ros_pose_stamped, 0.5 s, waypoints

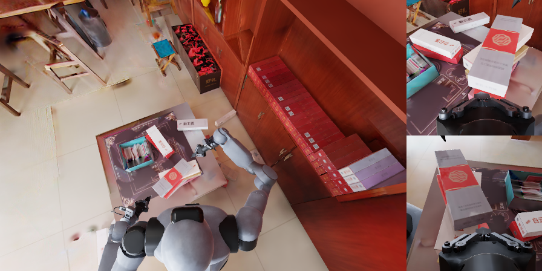R 461 21 291, -20 68 -71, 91 40 12, 0. L 206 288 289, 64 -31 -71, -44 -90 0, 0. Camera 40 -42 1551, 42 -2 -91, -4 -100 0
right_pose: {position: {x: 0.4611, y: 0.0215, z: 0.2907}, orientation: {x: -0.486, y: -0.786, z: -0.253, w: 0.285}}
right_gripper: {position: 0.0000}
left_pose: {position: {x: 0.2065, y: 0.2881, z: 0.2892}, orientation: {x: 0.900, y: -0.207, z: 0.374, w: 0.086}}
left_gripper: {position: 0.0000}

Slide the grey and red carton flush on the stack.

right_pose: {position: {x: 0.4390, y: 0.0435, z: 0.2525}, orientation: {x: -0.487, y: -0.786, z: -0.253, w: 0.285}}
left_pose: {position: {x: 0.2275, y: 0.2658, z: 0.2522}, orientation: {x: 0.900, y: -0.209, z: 0.372, w: 0.088}}
